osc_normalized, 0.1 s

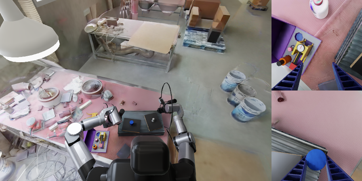R 626 -239 142, 53 23 -82, 39 -92 0, 36. L 426 243 200, 21 28 -93, 44 -88 -17, 61. Camera -73 43 1234, 66 -3 -75, -2 -100 2

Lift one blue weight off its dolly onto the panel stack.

[0.000, 0.000, 0.000, 0.000, 0.000, 0.000, 0.43, 0.013, -0.040, 0.004, -0.006, 0.000, -0.028, -0.20]
